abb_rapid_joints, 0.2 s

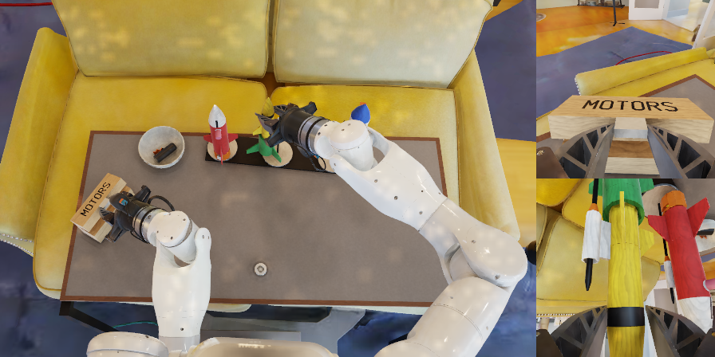R joints -20 -49 9 -89 -103 -29 1, 612 18 446, 59 61 -53, -71 70 2, 30. L joints 98 -96 -90 -112 -22 26 70, 403 394 317, 40 77 -50, 89 -46 1, 26. Camera -14 3 1459, 41 0 -91, 5 -100 2
T_ROB_R: MoveAbsJ [-19.8,-49.4,9.2,-88.6,-103.2,-29.1,1.2], vmax, fine, tool0;
T_ROB_R: g_MoveTo 29.9;
T_ROB_L: MoveAbsJ [97.7,-96.4,-90.1,-111.6,-21.9,26.0,69.6], vmax, fine, tool0;
T_ROB_L: g_MoveTo 26.0;

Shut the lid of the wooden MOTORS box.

T_ROB_R: g_MoveTo 0.0;
T_ROB_L: MoveAbsJ [98.8,-97.3,-89.6,-110.3,-20.6,24.4,68.7], vmax, fine, tool0;
T_ROB_L: g_MoveTo 23.8;
